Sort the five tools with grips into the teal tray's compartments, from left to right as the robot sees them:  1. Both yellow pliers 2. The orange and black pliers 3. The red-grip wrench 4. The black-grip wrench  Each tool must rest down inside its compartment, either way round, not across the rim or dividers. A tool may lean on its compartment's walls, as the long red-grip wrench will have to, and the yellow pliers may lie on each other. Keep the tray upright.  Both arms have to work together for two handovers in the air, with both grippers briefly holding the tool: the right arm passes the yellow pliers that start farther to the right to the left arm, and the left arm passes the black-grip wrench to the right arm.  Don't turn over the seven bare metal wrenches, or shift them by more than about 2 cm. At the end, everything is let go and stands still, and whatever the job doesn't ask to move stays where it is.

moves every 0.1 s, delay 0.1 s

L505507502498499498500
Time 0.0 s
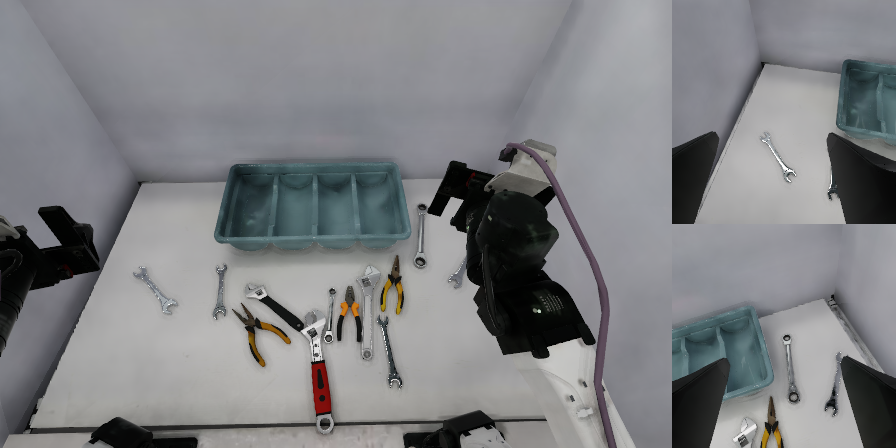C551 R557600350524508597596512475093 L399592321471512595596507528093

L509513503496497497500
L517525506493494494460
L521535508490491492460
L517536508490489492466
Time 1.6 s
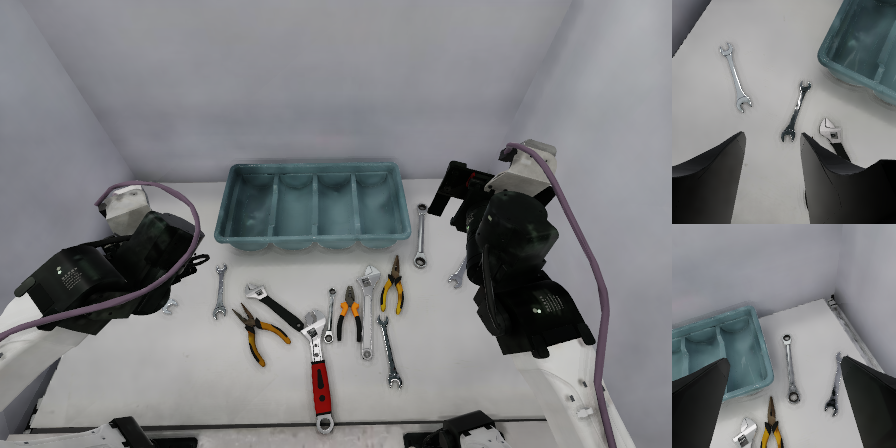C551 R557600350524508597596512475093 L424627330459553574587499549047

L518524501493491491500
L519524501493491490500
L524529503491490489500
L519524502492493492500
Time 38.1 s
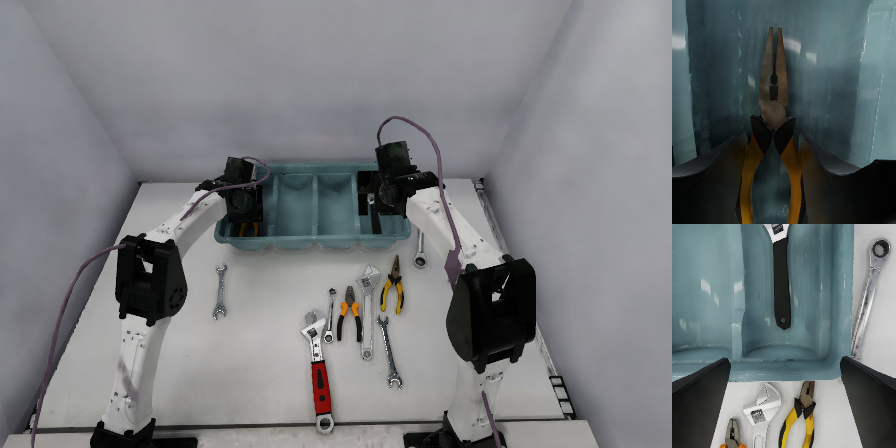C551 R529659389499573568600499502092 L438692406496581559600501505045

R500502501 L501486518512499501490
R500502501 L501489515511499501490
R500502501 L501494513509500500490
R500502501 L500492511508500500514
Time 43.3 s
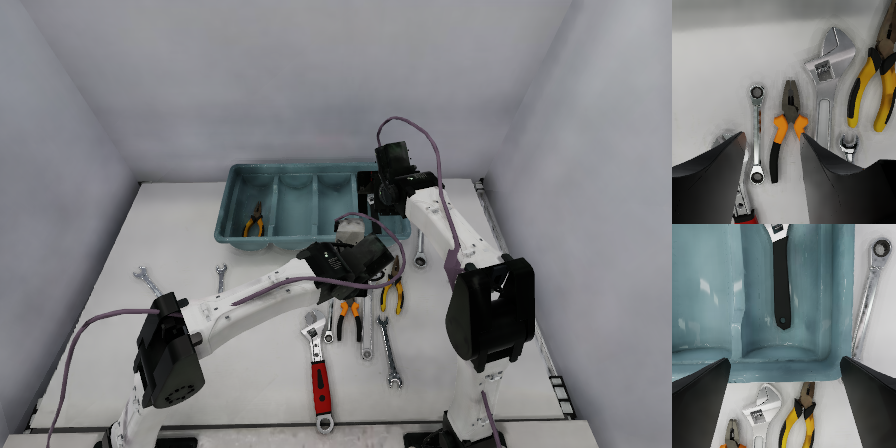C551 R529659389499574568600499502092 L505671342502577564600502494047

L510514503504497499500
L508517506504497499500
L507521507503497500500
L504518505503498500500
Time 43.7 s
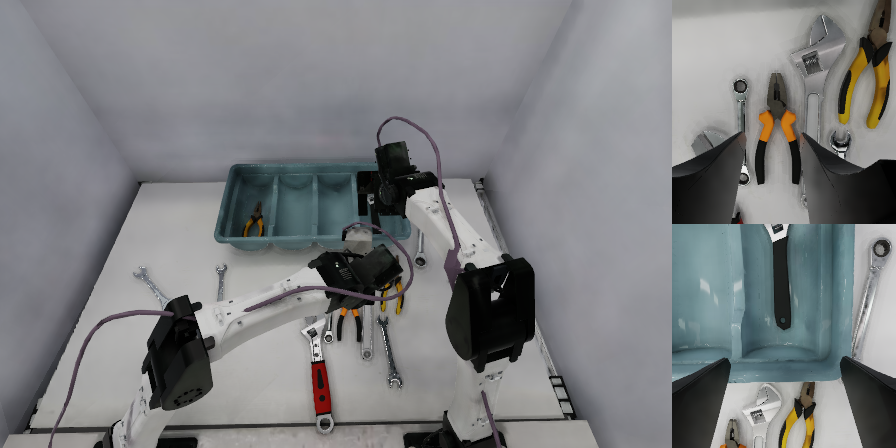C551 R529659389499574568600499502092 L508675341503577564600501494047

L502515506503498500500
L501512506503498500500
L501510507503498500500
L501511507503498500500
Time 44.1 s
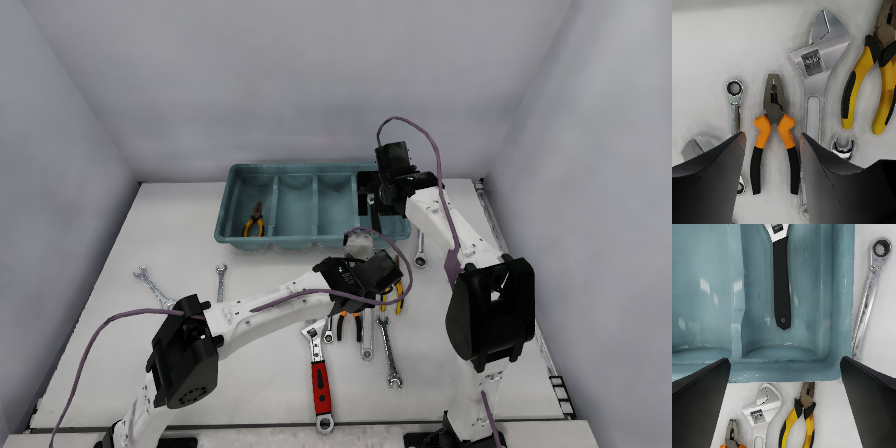C551 R529659389499574568600499502092 L509679341503577564600501494047

L500514507502498501500
L498515507502498501500
L498512507502498501500
L497509506502498501500
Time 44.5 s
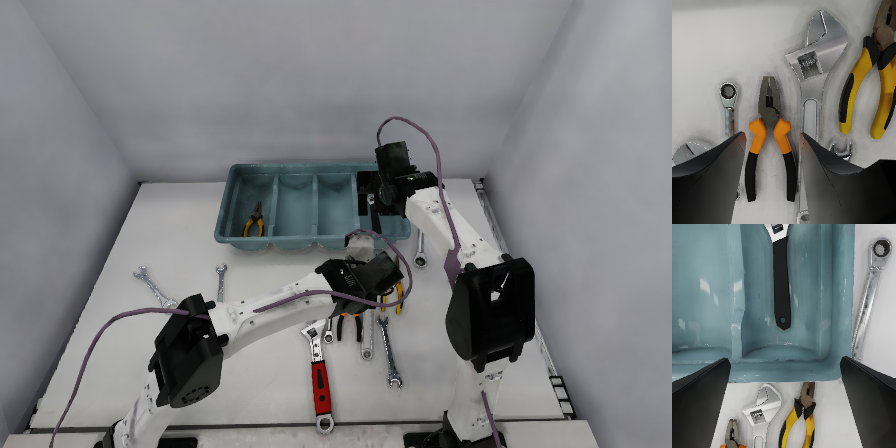C551 R529659389499574568600499502092 L510682342503576564600501494047

L498505506502498501500
L497505506502498501500
L497505506502498501500
L497505506502498501500
L497505506502498501500
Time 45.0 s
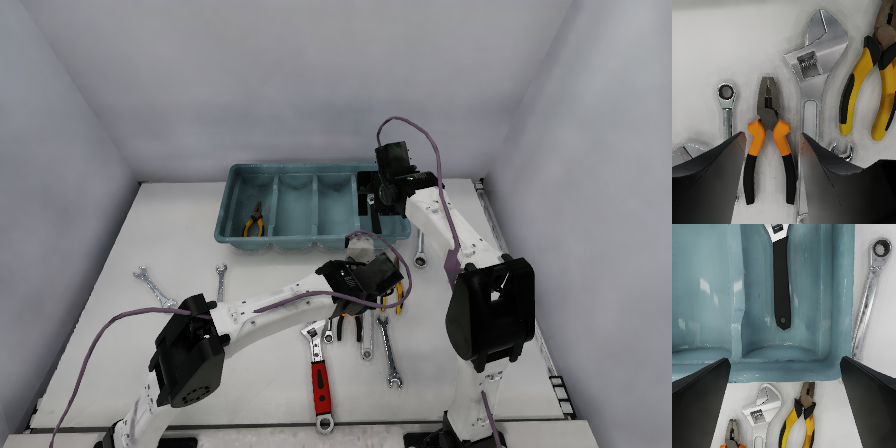C551 R529659389499574568600499502092 L510682342504576565600500494047

L496505505502498502500
L496505505502498502500
L496505505502498502500
L496505505502498502500
L496505505502498502500
L496504505
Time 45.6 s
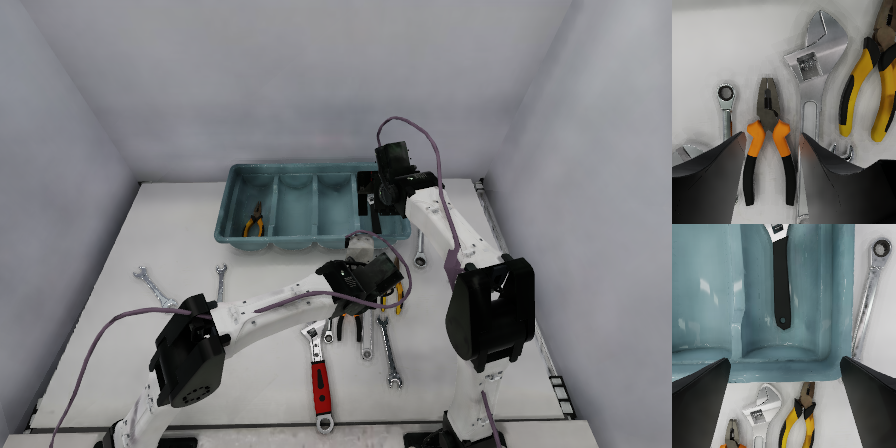C551 R529659389499574568600499502092 L510683342503576565600500494047

L497503504
L498501503
L498500503
L498500502
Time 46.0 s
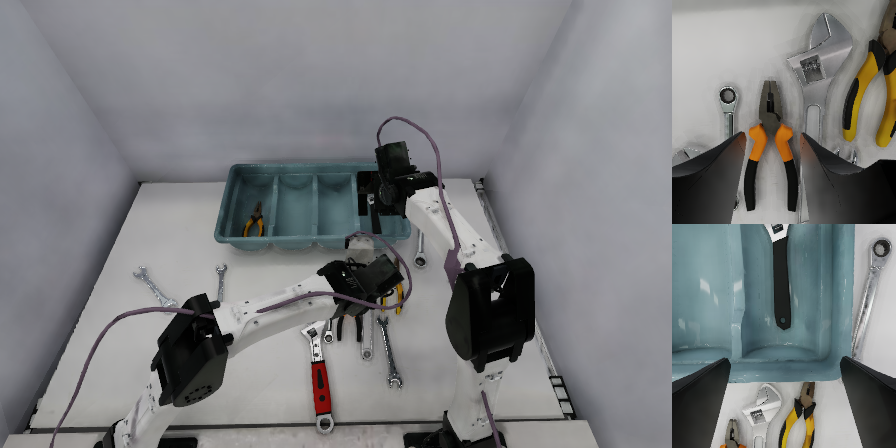C551 R529659389499574568600499502092 L510683343502575566600502495047

L498500502
L498500502
L498500502
L498500502
L498500502
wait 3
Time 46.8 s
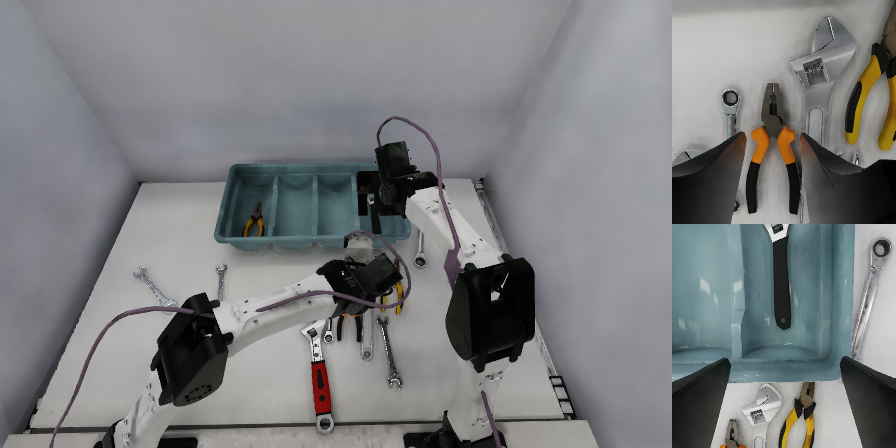C551 R529659389499574568600499502092 L509684343501575566600502496047

hold
L501506502
L501513505499501499500
L501519507
L501522509
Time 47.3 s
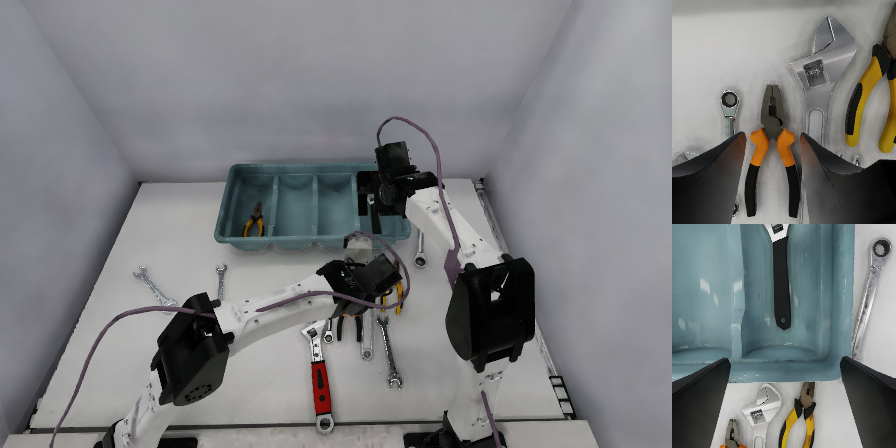C551 R529659389499574568600499502092 L509685344501575566600501496047

L503521508498503499500
L505515504498504499500
L506511502498504499500
L507509501498504498500
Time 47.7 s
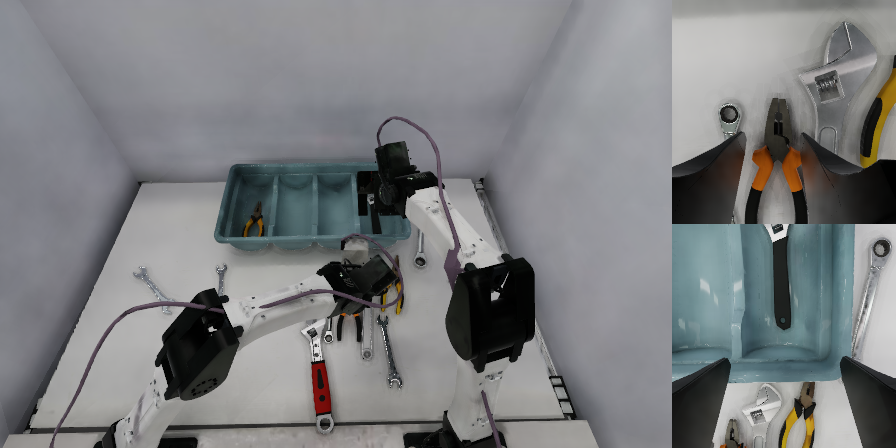C551 R529659389499574568600499502092 L508691347500575566600502497047

L506511500498504499500
L505512500498503499500
L504513500498503499500
L505512500498503499500
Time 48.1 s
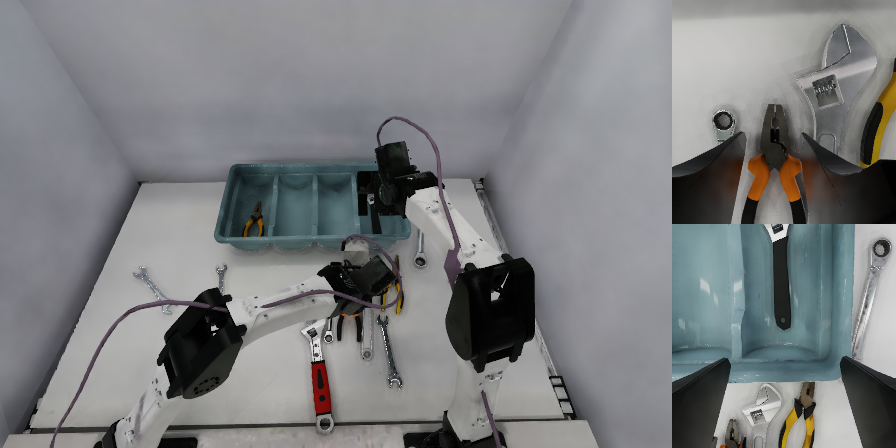C551 R529659389499574568600499502092 L508693348501575567600501497047

L504508499498503499500
L505505499498503499500
L504503498497503500500
L504503497497503500500
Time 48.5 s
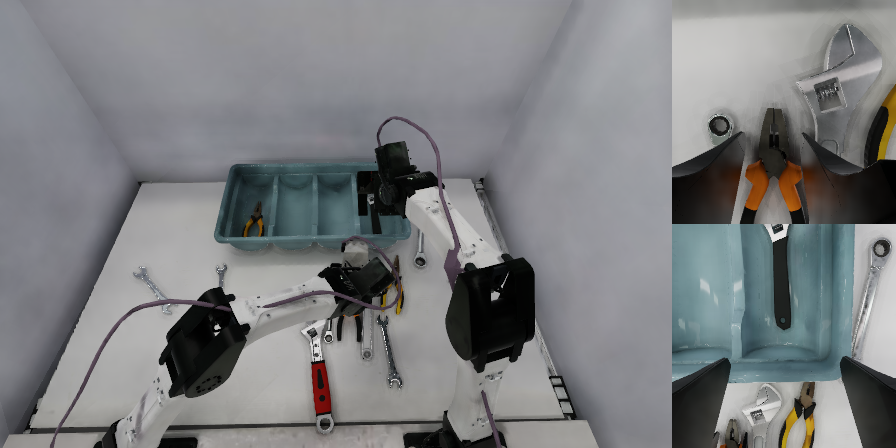C551 R529659389499574568600499502092 L508695348501574567600501497047

L504503497497503500500
L504501497497503499500
L504500497498503499500
L504500497498503499500
L504500497498503499500
L504500497497503500500
L504501497497503500500
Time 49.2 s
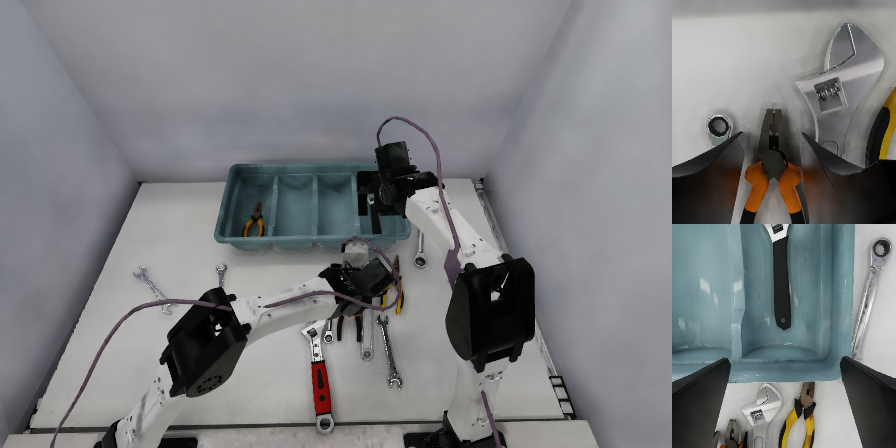C551 R529659389499574568600499502092 L508695348501575567600501497047

L504500498498503500500
L503500498498503500500
L503500498498503500500
L503500498498503499500
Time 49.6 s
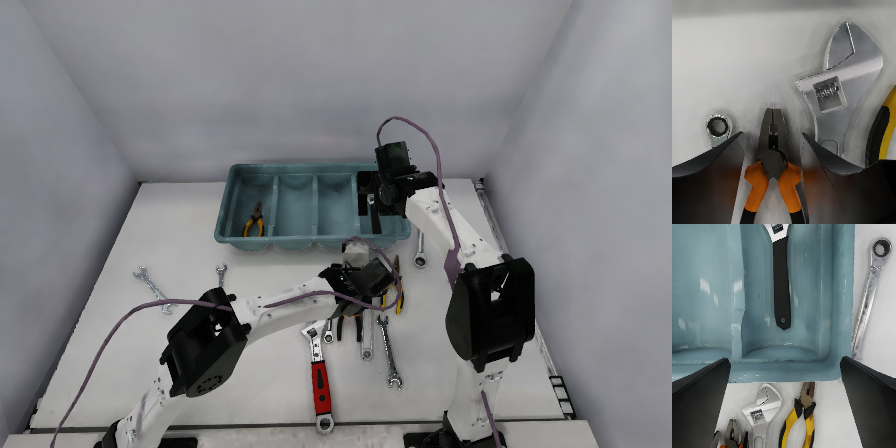C551 R529659389499574568600499502092 L508695348502575567600501496047

L503500497498502499460
L503500497498502499460
L503500497498502500465
L502500497498502500476
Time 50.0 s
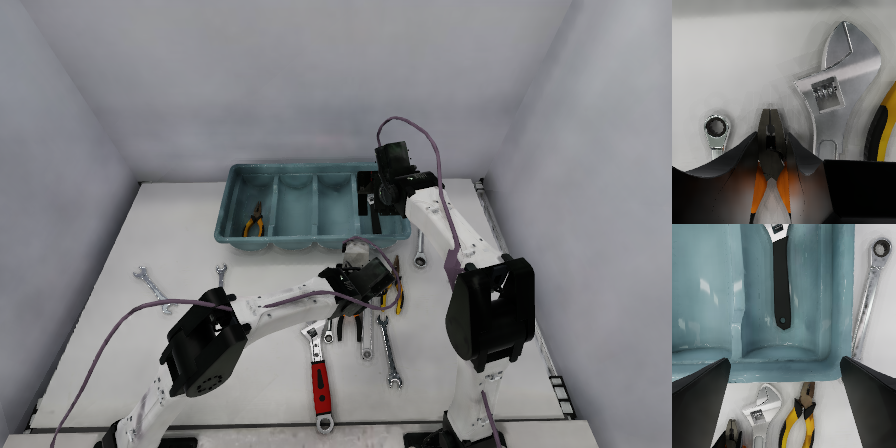C551 R529659389499574568600499502092 L509695348502575566600501496024

L502500497498502500476
L502500497498502500476
L502492497
L502483497
L502468498
L502454498
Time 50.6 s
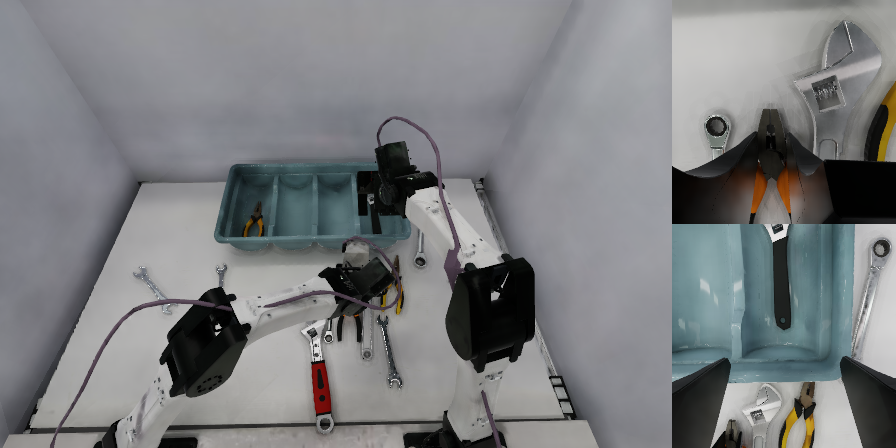C551 R529659389499574568600499502092 L508695348502575566600502495024

L504452500
L500448506501501497490
L493447509501501497490
L492450510501501496490
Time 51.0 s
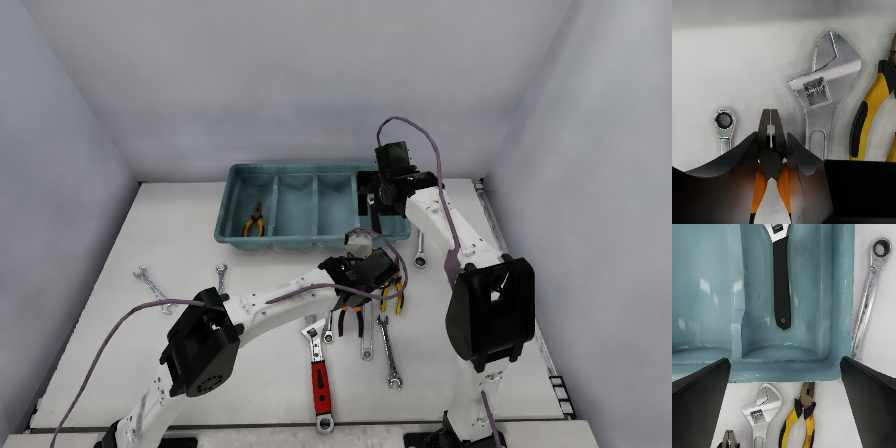C551 R529659389499574568600499502092 L509688348502576565600502495024

R501502495499500500500 L490445518503501493490
R502504489498501501500 L488440523504501490490
R502506484497502501500 L488432527506502488490
R502507484496502501500 L492435523506502488490
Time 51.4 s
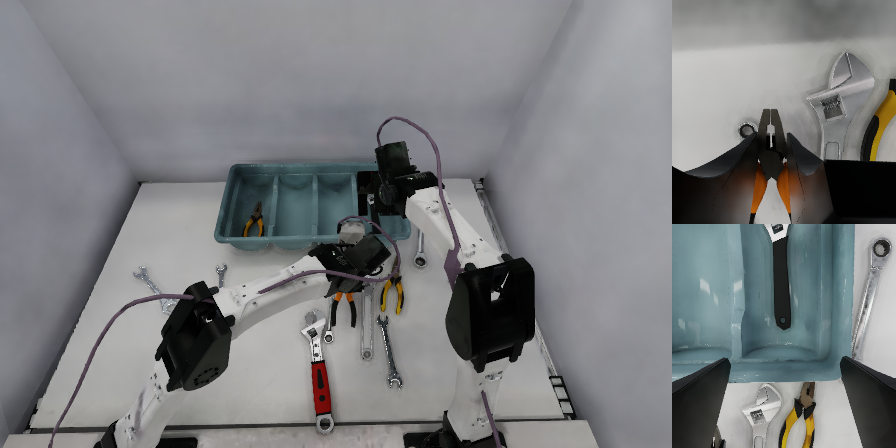C551 R529660389499574567600499502092 L504684354501577563600502496024

R504506474495503501485 L493434525507502487490
R505504466494505501485 L495436527508503486490
R506506456492506502489 L494436531508504486490
R505503463494505501500 L496438527509503486490
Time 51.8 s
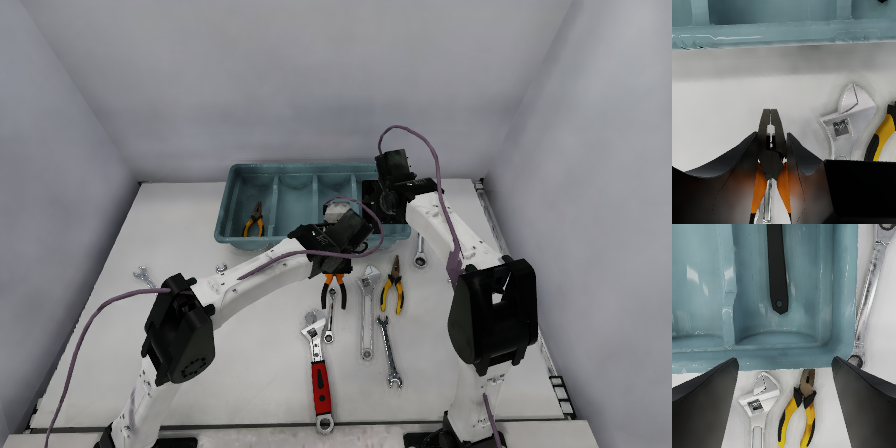C551 R531664384501578563600499500078 L498676361504577564600498497024

R505505460493506502500 L495435531510503485490
R507509457491507501500 L495433532511503484490
R508514448488508501500 L495430535511504483490
R507511456490507501500 L497433530511503484490
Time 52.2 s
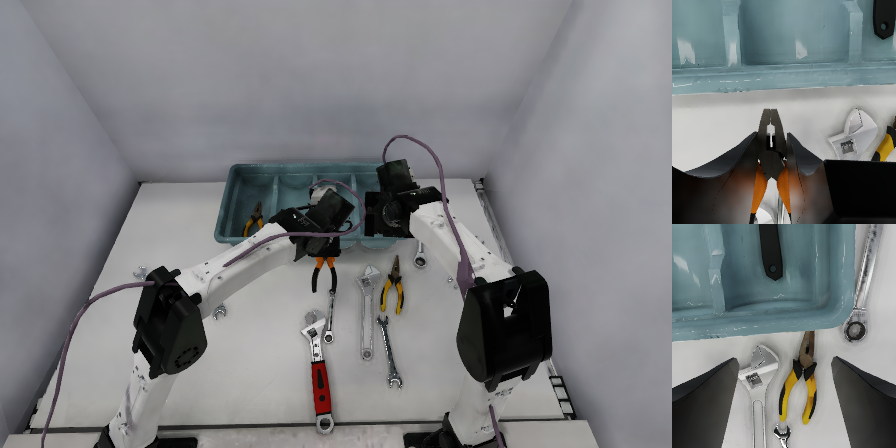C551 R532666374503582557600500495078 L493672369507576564600492498024

R507511455490507501500 L496433532511503484490
R508513453490507501500 L495435532511504485490
R509517447488508501500 L494433535512504484490
R507514455490506501500 L495442529511504487490
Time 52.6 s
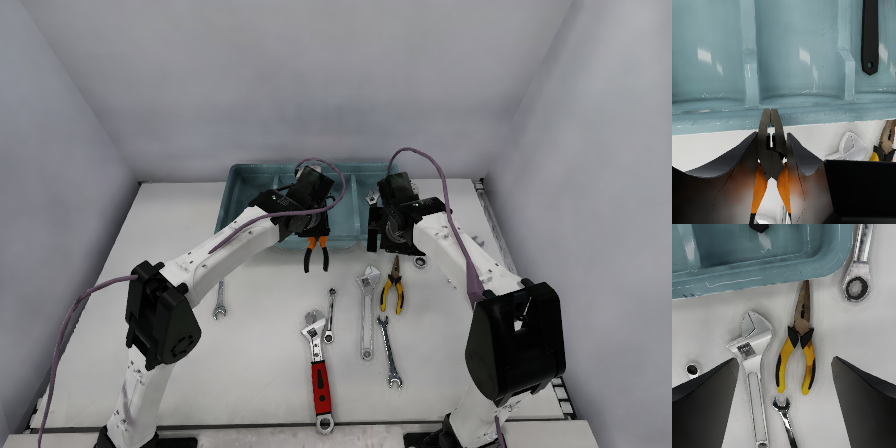C551 R534670363505587549599500489078 L488663379514573567599484498024

R507513459491506501500 L493450530510503488490
R506515461491506501500 L494455531509504488490
R507518458490507501500 L495455534509505487490
R506522463490506501500 L490461537508504488490
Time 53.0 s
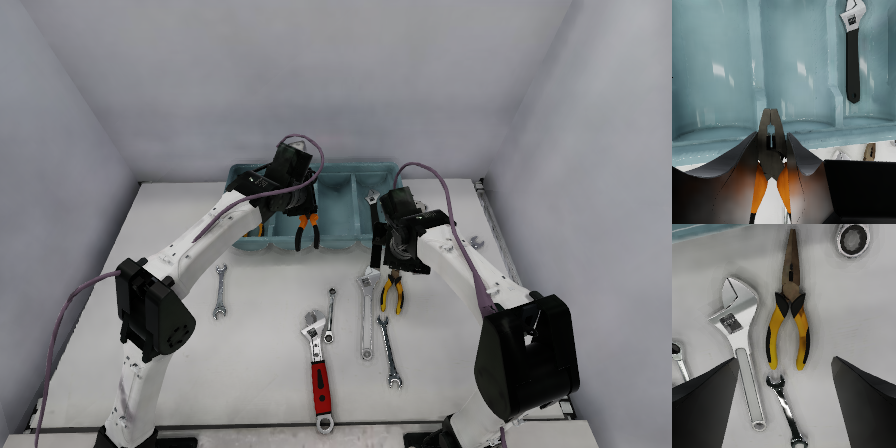C551 R536674353507591542599500484078 L483654389519567572597475497024

R505524470492504501500 L486468536506504489490
R504526481495503501500 L482473532506504489490
R503527490497502501500 L479474527506505489490
R501520497 L485475518505505490490
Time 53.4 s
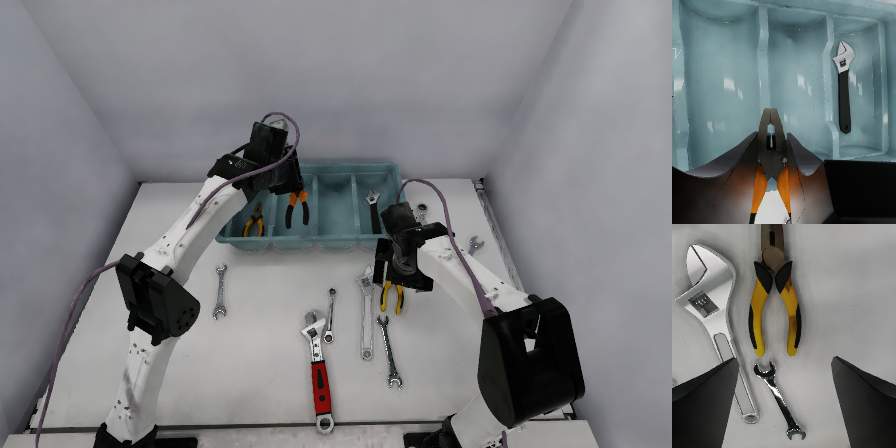C551 R537680346509593535598498480078 L475649401523563575595468498024

R500514500 L487478523507505489490
R500511497 L490481529509506488490
R501512494497501501500 L495483528510506488490
R502512492496501501500 L501489529510505490490
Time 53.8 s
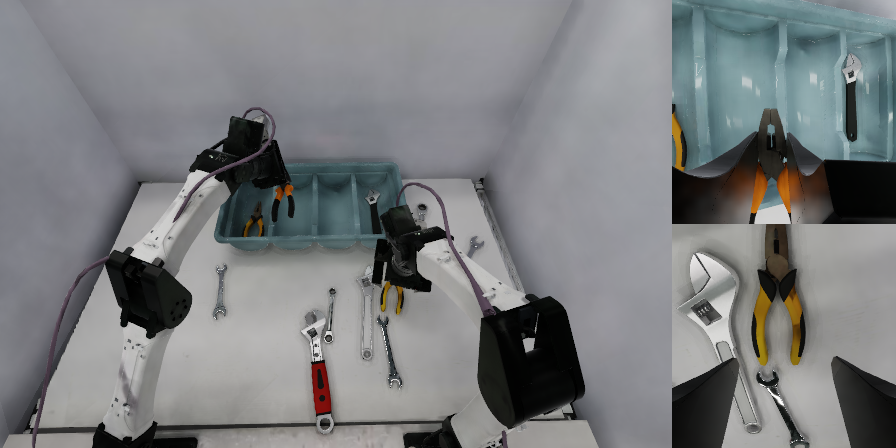C551 R537681347508592538598499480078 L466650407526562574593462499024

R502512491496501500500 L507490525511505491490
R501512491496501500500 L514491521510506493490
R501513490495501500500 L516490518510506493490
R503513491495501500500 L514486515509505494490
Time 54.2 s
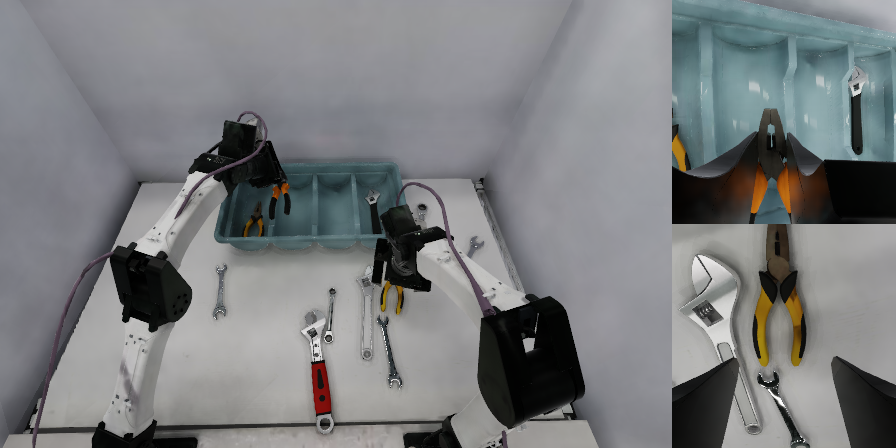C551 R537681348508592538598500480078 L464656413529560574591459498024

R503512491495501500500 L512482514510504494490
R503513491495501500500 L511478513510504494490
R502512490495501500500 L511476513510503494490
R502512490495501500500 L510479512509503495490
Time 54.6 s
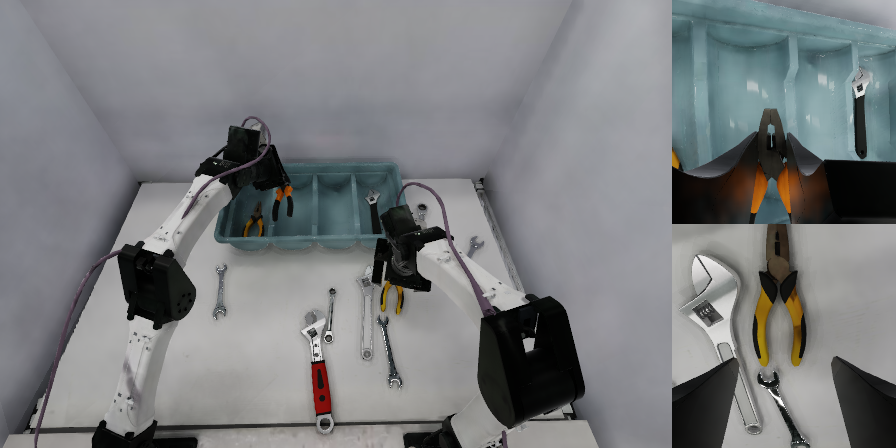C551 R537681348508592538598500480078 L465659415530560574591458497024

R502512490495501500500 L510483512509503495490
R502512491495501500500 L510482512509503495490
R502512491495501500500 L510477511510503495490
R502512491496501500500 L509476510509503495490
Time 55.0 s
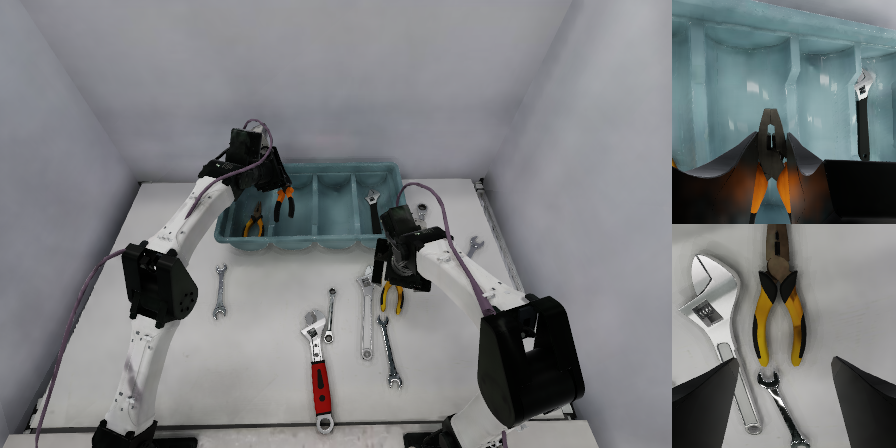C551 R537682348508592538598500480078 L465662416530559575591458497024

R502511491496500500500 L509478508508503495490
R502510491496500500500 L508479507507503496490
R501508493497500501500 L508478507507503496490
R501508493497500501500 L508477507508503496490
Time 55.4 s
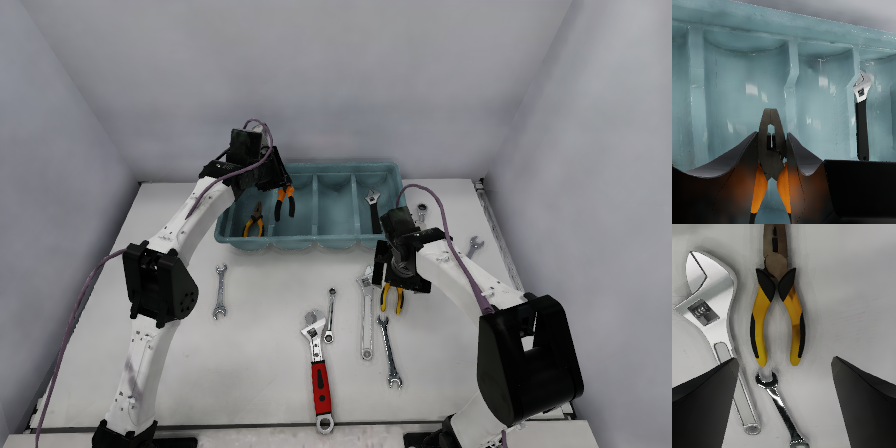C551 R537683347509593537598499480078 L466662416531559575591458496024

R501508493497500501500 L508475506508503495490
R501508493497500501500 L508472506508503495490
R501507493497500501500 L508473506508503495490
R500506494 L508473506508503495490
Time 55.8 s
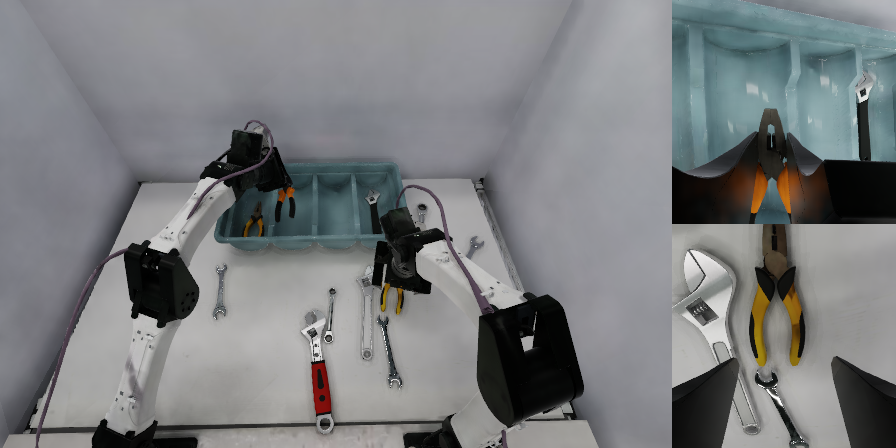C551 R537683346508593536598499480078 L466663417531559575591458496024

R500503497 L508473506508503495490
R500502498 L508473505508503495490
R500502498 L508473505508503495490
R500502498 L508473506508503495490
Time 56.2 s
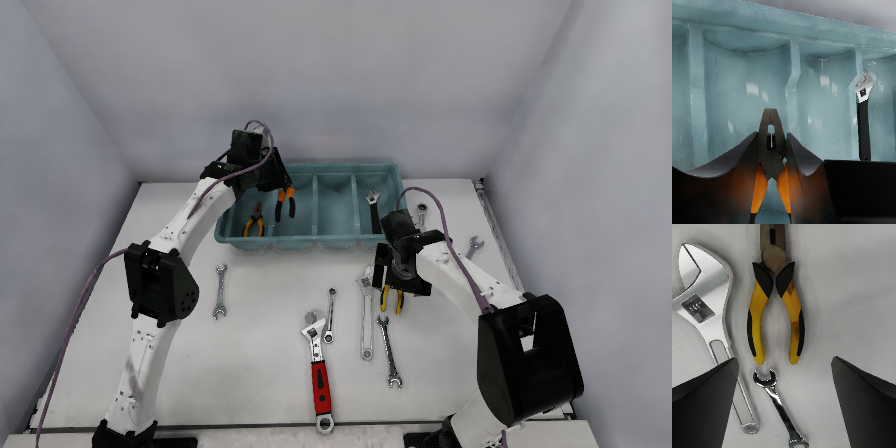C551 R537684346508593535598499480078 L466663417531559575591458496024

R500502498 L508473505508503496490
R500502498 L508473505508503496490
R501502498 L508473505508503495490
R501502499 L508472505508503495490
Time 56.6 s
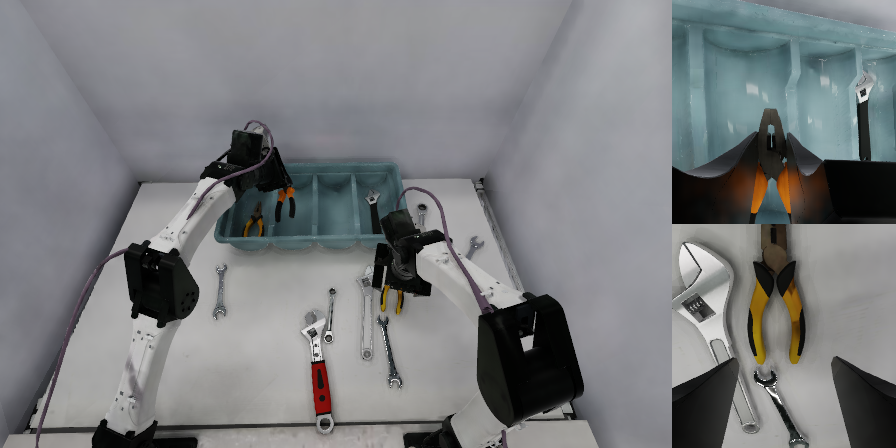C551 R537684346508593535598499480078 L466663417531559575591458496024

L508473505508503496490
L508473505508503496490
R500500500 L500500500500500500490
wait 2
L501497500
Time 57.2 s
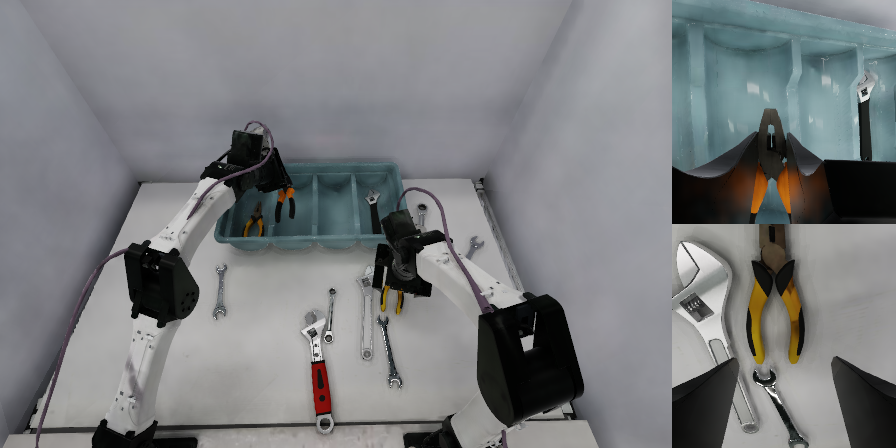C551 R537684345508593535598499480078 L466664416530560574591458497024

L502494501
L503493502
L503491502503501499490
L503490502503501498490
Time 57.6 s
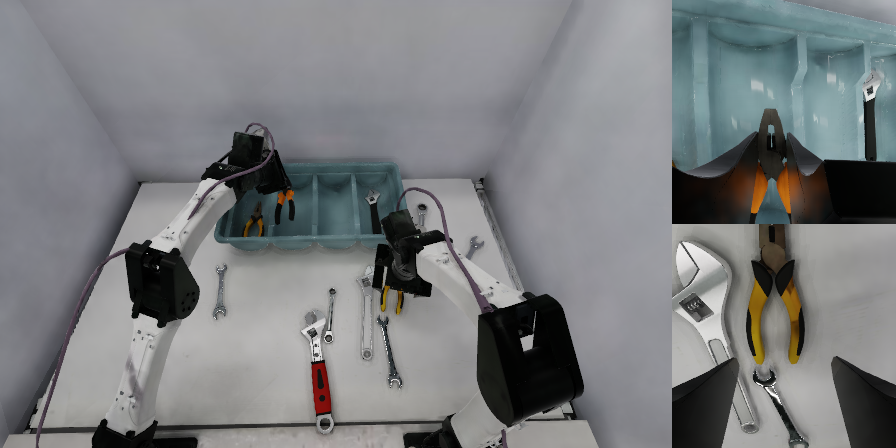C551 R537684345508594534598499480078 L465665416529561574591459498024

L502490502503501498490
L503490502503501498490
L503487503503501498490
L503485504504501498490
L503484504504501498490
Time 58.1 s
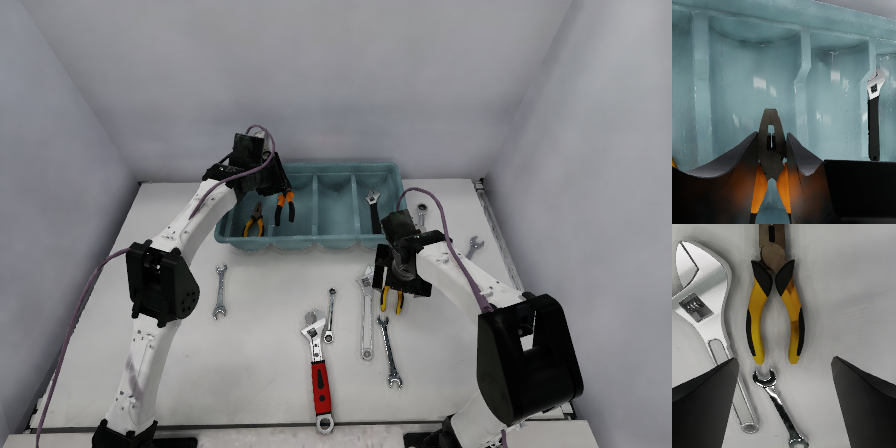C551 R537685345508594534598499480078 L465667416529562573591459498024

L503483504504501498490
L503482504505501498490
L503481504505501498490
L503480505505501498490
